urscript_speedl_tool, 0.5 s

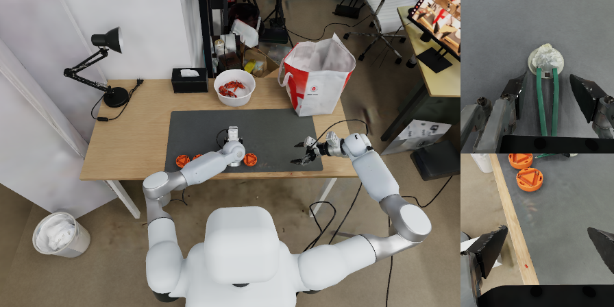R 280 1137 665, -70 67 24, 33 0 94, 88. L 2 1244 832, -1 70 71, 100 0 2, 49. Camera 1262, -1 86 51, 100 1 0

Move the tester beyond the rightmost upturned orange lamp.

speedl(in_tool([0.000, 0.000, 0.000, 0.00, 0.00, 0.00]), a=5) # right
rq_move(33) # right
speedl(in_tool([0.000, 0.000, 0.000, 0.00, 0.00, 0.00]), a=5) # left
rq_move(214) # left
